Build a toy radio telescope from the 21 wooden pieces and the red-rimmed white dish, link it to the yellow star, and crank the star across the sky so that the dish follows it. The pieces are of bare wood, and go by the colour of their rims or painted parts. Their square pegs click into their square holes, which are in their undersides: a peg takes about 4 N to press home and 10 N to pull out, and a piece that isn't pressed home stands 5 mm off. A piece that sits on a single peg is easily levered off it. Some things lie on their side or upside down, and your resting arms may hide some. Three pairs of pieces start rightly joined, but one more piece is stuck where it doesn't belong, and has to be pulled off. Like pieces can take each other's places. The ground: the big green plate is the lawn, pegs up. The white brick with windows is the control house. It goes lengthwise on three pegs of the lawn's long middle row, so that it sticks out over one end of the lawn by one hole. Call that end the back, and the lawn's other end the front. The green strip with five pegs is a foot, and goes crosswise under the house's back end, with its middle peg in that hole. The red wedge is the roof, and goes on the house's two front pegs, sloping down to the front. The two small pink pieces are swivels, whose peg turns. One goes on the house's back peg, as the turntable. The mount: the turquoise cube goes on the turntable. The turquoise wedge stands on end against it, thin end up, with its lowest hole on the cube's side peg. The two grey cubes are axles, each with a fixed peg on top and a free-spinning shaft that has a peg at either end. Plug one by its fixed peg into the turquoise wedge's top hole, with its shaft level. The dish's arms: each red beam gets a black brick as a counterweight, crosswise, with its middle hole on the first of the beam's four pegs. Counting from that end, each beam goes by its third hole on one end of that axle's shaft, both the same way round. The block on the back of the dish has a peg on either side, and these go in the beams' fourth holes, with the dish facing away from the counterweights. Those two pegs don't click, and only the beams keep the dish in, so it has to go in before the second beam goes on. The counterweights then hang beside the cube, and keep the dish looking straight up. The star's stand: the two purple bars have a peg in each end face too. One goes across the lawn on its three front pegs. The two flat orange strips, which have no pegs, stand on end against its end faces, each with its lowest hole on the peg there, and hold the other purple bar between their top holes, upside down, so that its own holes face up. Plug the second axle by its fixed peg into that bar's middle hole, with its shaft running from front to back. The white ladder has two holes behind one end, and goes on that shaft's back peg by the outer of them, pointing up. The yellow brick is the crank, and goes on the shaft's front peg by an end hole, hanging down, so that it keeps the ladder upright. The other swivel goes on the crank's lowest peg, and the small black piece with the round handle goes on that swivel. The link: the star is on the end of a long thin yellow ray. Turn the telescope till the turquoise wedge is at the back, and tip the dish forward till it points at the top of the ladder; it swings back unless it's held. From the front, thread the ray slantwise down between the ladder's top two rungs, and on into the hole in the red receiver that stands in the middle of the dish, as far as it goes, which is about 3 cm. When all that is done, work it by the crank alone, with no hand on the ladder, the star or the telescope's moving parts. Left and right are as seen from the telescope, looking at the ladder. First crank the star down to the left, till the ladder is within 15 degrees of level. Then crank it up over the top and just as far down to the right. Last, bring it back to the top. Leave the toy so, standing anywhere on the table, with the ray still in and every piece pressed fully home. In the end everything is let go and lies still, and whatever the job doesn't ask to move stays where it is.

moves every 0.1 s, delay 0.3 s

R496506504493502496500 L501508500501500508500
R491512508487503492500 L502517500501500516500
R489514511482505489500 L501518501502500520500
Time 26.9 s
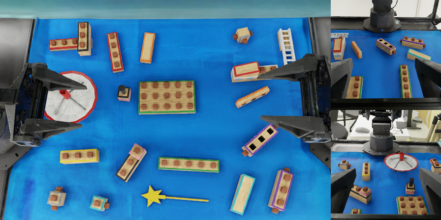C572 R537622295400503507507497600070 L456627294600507495496497400070

R488510512482506490500 L500516501502500520500
R489509512482507490485 L497514502502500520500
R489509512483507491485 L495514502502500521500
R491510512482508491492 L492512501502500521500
R491509512482509492500 L489511501502500521500
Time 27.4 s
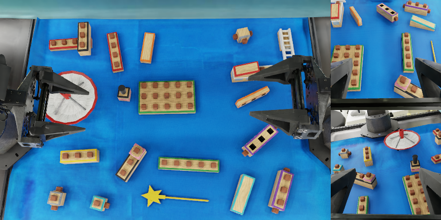C572 R534630300403520512516519597064 L455637294593535496497498400070

R492509513482510492500 L486509501502500521500
R493508513482510492500 L483508500501500521500
R493508513483511492500 L480506500501501521500
R494508512483511493500 L478504500501501520500
R495508513485511493500 L477502500501501520500
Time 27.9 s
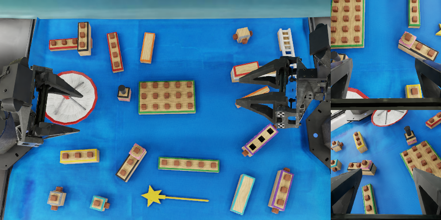C572 R531637305410539517534541585056 L449645295576565499498500400070

R496508513485512493500 L475500501501500520500
R496508514486513493500 L477497501501500518500
R497508513486513493500 L480495501501501515500
R498507513487514493500 L489495500501501508500
R498507513487514494500 L497494500
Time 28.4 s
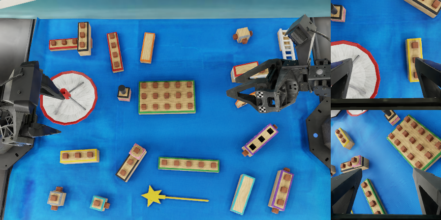C572 R530645310420556520555555563056 L438649296551586500498501400070

R499507513488514494500 L502494499
R499506514488515494500 L503494499
R501506513488515494500 L503493499
R501505513489515495500 L503493499
R502505513489516495500 L502496499
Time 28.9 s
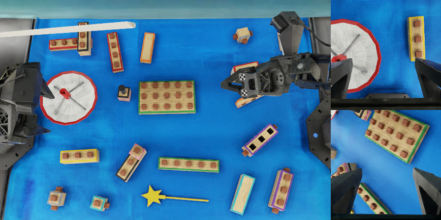C572 R531653316433571523574558534056 L434649296543590500498502400070

R502505513489517494500 L501498500
R502505513490517494500 L501499500
R502505513490517495500 L501499500
R503505513491517495500
R504504513491517494500
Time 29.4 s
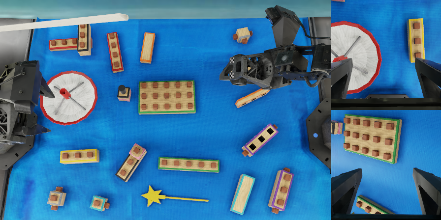C572 R533659321450583524586552499056 L435647296544590500498502400070

R505504512492517494500
R506504512492518494500
R505503512493519495500
R506503512493518495500
R506502512494518494500
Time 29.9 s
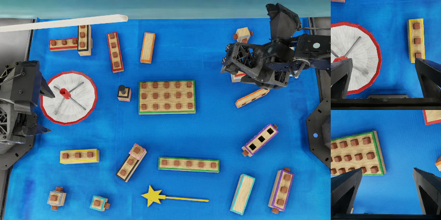C572 R536665325465591522586540470056 L435647296544590500497502400070

R507502512494519494500
R507502511494519494500
R508502511495519494500
R508501511496520494500
R508502511496520494500
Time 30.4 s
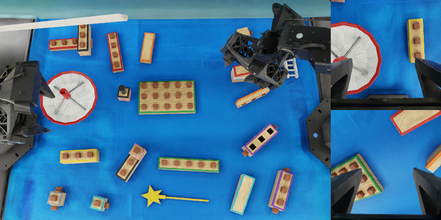C572 R540669330482597518577526441056 L435647296544590500497502400070

R509501511496519493500
R510500510496520493500
R510500510497520493500
R509500509498520493500
R510499510499520493500
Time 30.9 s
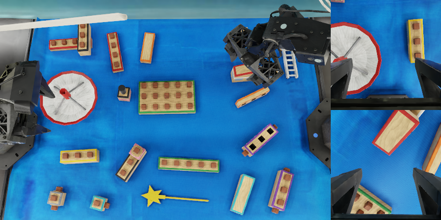C572 R546674334501599512554510416056 L435647296544590500497502400070

R510499509499519492500
R510499509499520492500
R510499509499520492500
R511501508500519492500
R511502507501516493500
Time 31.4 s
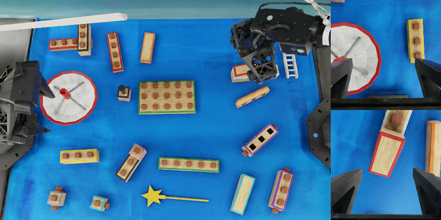C572 R550677337517598505526501403056 L435647296544590500497502400070

R508500506501512495500
R505500504501506498500
R503501503
R502501503
R503502501
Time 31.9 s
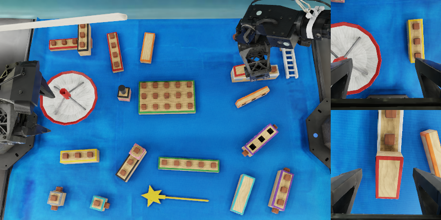C572 R554680338526596500508498400056 L435647296544590500497502400070

R505504500
R505503500
R504500500
R503497500
R503496500
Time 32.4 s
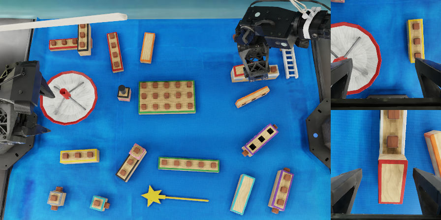C572 R554683339526597501508498400056 L435647296544590500497502400070

R503495500
R502496500
R501495500
R501497500
R500498500
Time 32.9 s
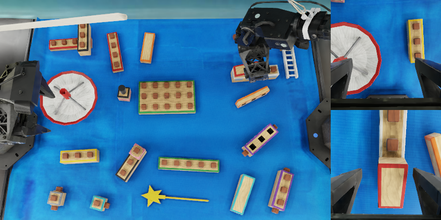C572 R555683339526597501507499400056 L435647296544590500497502400070

hold
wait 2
R501504499
R503509497
R504514496
R505516496
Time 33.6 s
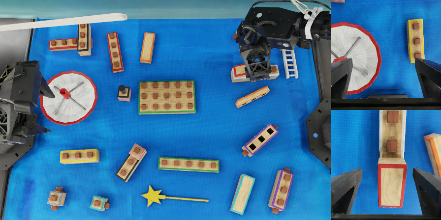C572 R555683339526597501507499400056 L435647296544590500497502400070

R505518496
R505518497500500499500
R503513498
R503511498
R503512498
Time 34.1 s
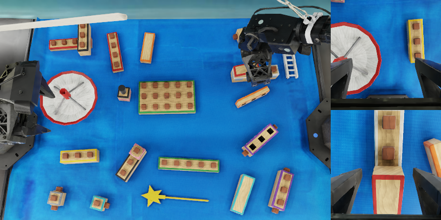C572 R557688338525597502507500400056 L435647296544590500497502400070

R503511498
R503510499
R502510499
R503510499
R503510499
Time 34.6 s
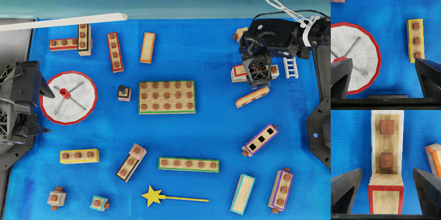C572 R558691338525597502507501400056 L435647296544590500497502400070

R503508499
R503508499
R502506499
R502505499
R501504499499500498460
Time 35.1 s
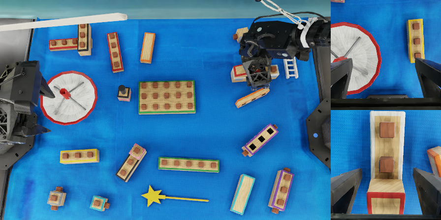C572 R558693338525597502507501400056 L435647296544590500497502400070

R501504499499500498460
R501503499499500499460
R500502499499500500470
R500502499499500500470
R500502500500500500470
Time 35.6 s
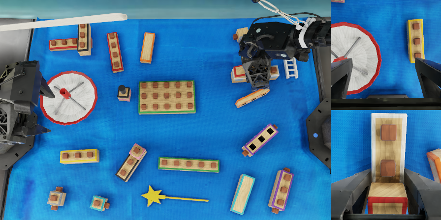C572 R559694337526597502507500400031 L435647296544590500497502400070

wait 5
R500496499
R500492499
R499480499
R496470499500499501490
R484469497500493502490
R475474493500488502490
R466481488501483502490
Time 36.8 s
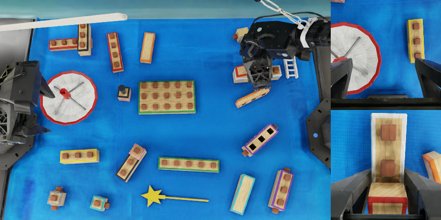C572 R560689337528596500507499400031 L435647296544590500497502400070

R463486485501481502490
R463489482501481502490
R464492481500481501490
R464493478500480501490
R464493476500480501490
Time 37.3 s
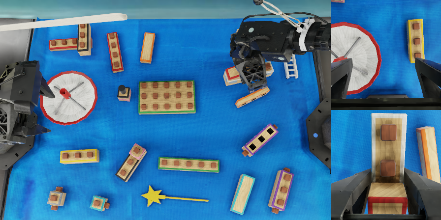C572 R549684332526596506527499404031 L435647296544590500497502400070

R464493473501480502490
R465493472501480502490
R466493470501479502490
R466493468500479502490
R476494478500486501490
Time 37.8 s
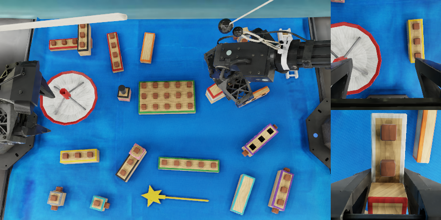C572 R534682321523596513556499417031 L435647296544590500497502400070

R478494477500487501490
R476494472501484502490
R479494476501487502490
R478493471500485502490
R478493469500484502490
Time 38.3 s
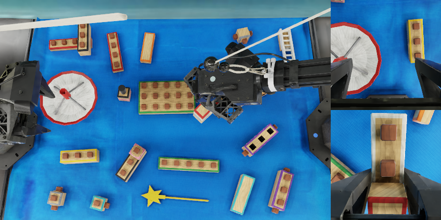C572 R525682312520596517571498430031 L435647296544590500497502400070

R479493470500485502490
R480493465500484502490
R480493464500483502490
R481492465500484502490
R482492462501484502490
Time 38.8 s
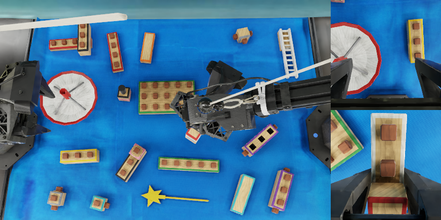C572 R518682299516597521584498446031 L435647296544590500497502400070

R483492460501483502490
R485492462500484502490
R486492460500483502490
R487492459500483502490
R488492460500484503490
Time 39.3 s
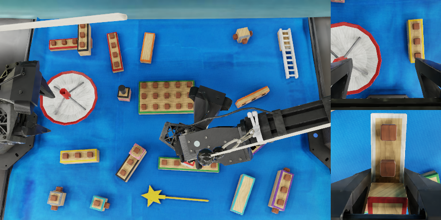C572 R512681283510596524595498469031 L435647296544590500497502400070

R491494464499486503490
R492496470499489502490
R493496475500491502490
R493496479500492502490
R494494483499493503490
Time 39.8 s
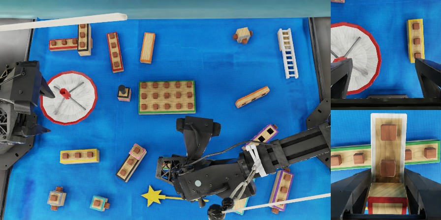C572 R509682270506596526599498486031 L435647296544590500497502400070

R495497488499496503490
R495499492499497503490
R496501494500498502490
R497501494
R497502495
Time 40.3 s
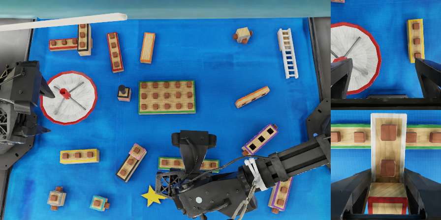C572 R508684265504597526600498493031 L435647296544590500497502400070

R498501494
R498499495
R499497495
R499495495
R499495495
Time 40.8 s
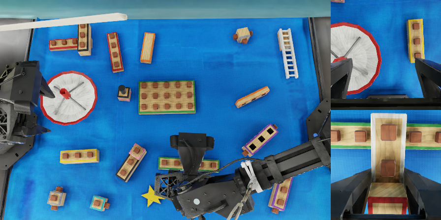C572 R508686265504596526600498493031 L435647296544590500497502400070

R499495496
R499495496
R499495497
R499496498
R498496499
R499496499
R499496499
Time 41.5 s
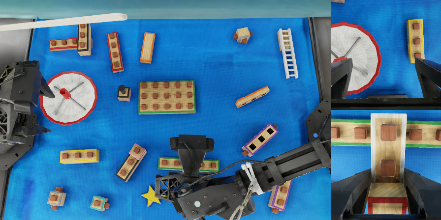C572 R508686264503596527600499494031 L435647296544590500497502400070

R499496499
R499497499
R499498500
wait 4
R500495498
R500489497499501499490
R499493498
R498500498
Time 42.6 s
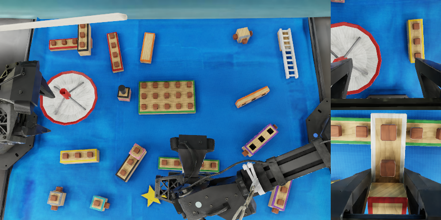C572 R508685264503596527600499494031 L435647296544590500497502400070

R498503498
R498506499
R499508499
R499508499
R500508500
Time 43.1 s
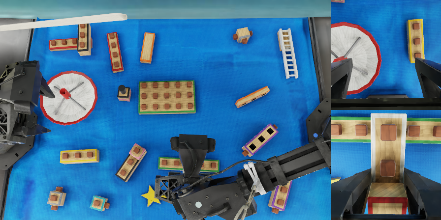C572 R508684263503597526600499493031 L435647296544590500497502400070

R501509501
R502509501
R502508500
R502508501
R502508501
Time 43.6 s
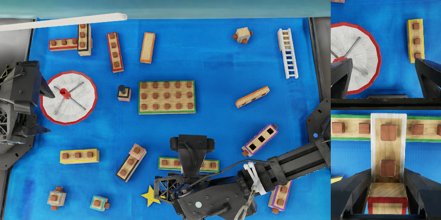C572 R507684263501597525600500494031 L435647296544590500497502400070

R502507500
R502505501
R501503501
hold
hold
hold
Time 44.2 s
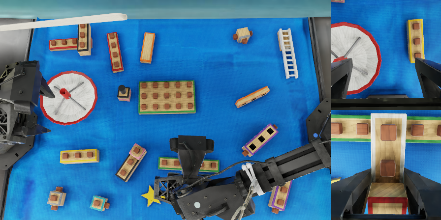C572 R507686263503597525600499493031 L435647296544590500497502400070

hold
R500500500
R501501500
hold
R500501500
R499501500
R500502500
R500502500
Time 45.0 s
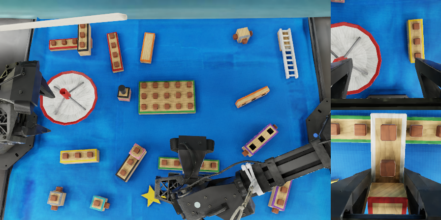C572 R508686263503597526600499493031 L435647296544590500497502400070

R500502500
hold
R500502500
R500502500
R500503500
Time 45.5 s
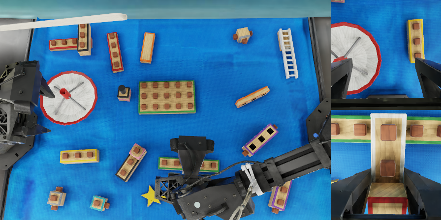C572 R508687263503597525600499493031 L435647296544590500497502400070

R500503500
R500503500
hold
R500501500
hold
hold
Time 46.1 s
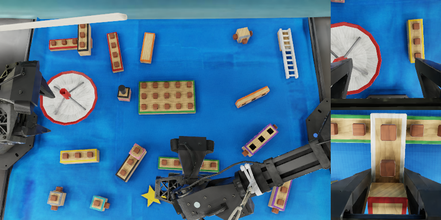C572 R508688263503597525600499493031 L435647296544590500497502400070

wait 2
R500502500
R500504500
R501506499499501499490
R501506497
R502507497498501498490
R503507496498501498490
R503508495498502498490
R504509495497502498490
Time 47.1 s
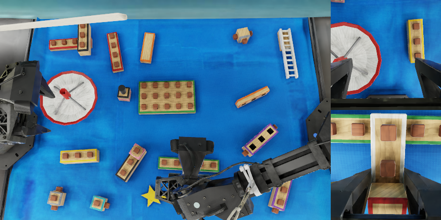C572 R508689263503597525600498493031 L435647296544590500497502400070

R504507495497501498490
R500500500500500500490
R500500500
hold
hold
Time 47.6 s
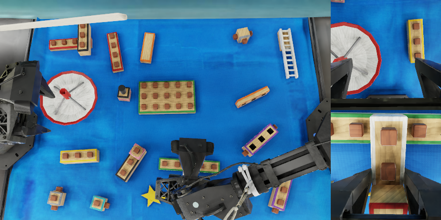C572 R508691262504597524600498492031 L435647296544590500497502400070

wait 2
R500499500496500500490
R500499501493501500490
R500499501492501500490
R500499501494501501490
R501500500496500500490
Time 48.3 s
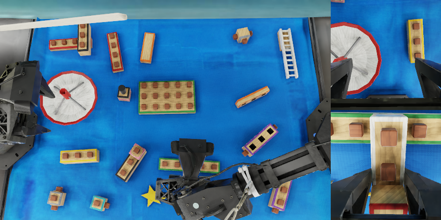C572 R508691262504598522600498492031 L435647296544590500497502400070

R502501499497501500490
R502501498497501500490
R503502497497501499490
R504503496497501499490
R505504496497502498490
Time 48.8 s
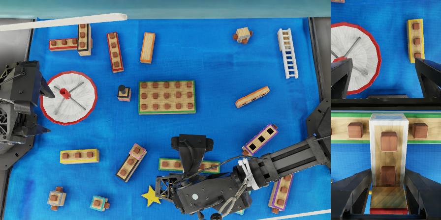C572 R508691262504598517600498492031 L435647296544590500497502400070

R506505496497501498490
R507506495497501497490
R507506494497501498490
R508507493497501497490
R508508493497501497490
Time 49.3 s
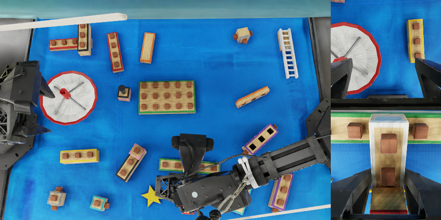C572 R508691261504599514599497490031 L435647296544590500497502400070

R508509492497501497490
R508509493497501497490
R509509494498501497490
R500500500500500500490
R500500500
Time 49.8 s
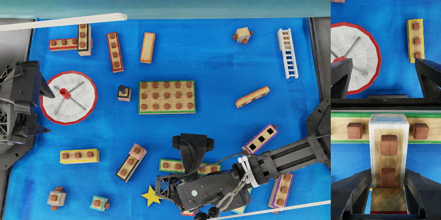C572 R508691260504599512599497489031 L435647296544590500497502400070

R501502499
R501502499
R501501499498500500490
R501500499496501500490
R501499500494501500490
R501499500494502501490
R501498500494502501490
R501498500494502501490
R501497500495501500490
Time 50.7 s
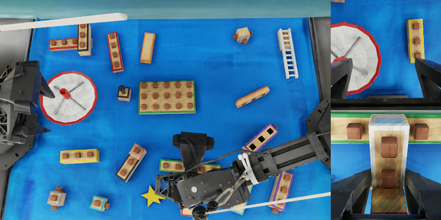C572 R508691260504600508599497488031 L435647296544590500497502400070

R501498501
R501498501
R501498500
R501498501
R501498501
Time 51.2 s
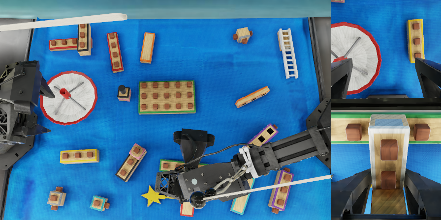C572 R508691260503600503599497487031 L435647296544590500497502400070

hold
hold
hold
hold
R499498500498500501490
